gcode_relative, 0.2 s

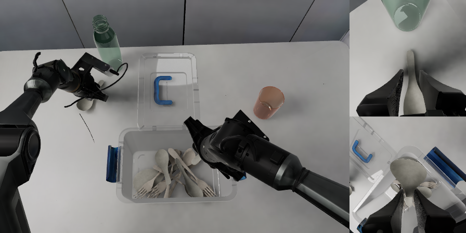R 246 -76 172, 25 6 -97, -74 -64 -23, 18. L 503 244 19, 31 -18 -93, -51 -86 0, 28. Camera 45 10 834, 40 -2 -92, -5 -100 0

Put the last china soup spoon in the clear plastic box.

T1 G91 G1 X-2.7 Y23.0 Z-18.1 A-0.8 B-1.0 C3.6 S0.0
T2 G91 G1 X0.0 Y0.0 Z0.0 A0.1 B-0.2 C-0.2 S0.0
